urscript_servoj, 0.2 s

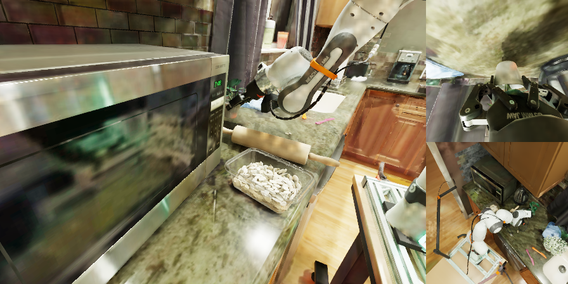R joints -9 18 -11 -134 -17 199 15, 659 -183 294, 70 -18 -69, 26 97 1, 78. Camera 386 642 567, 35 -81 -46, -90 -43 7
servoj([-0.1534, 0.3090, -0.1873, -2.3301, -0.2945, 3.4660, 0.2693])
rq_move(31)

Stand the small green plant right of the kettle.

servoj([-0.1339, 0.3592, -0.1784, -2.2963, -0.2853, 3.4634, 0.2626])
rq_move(148)
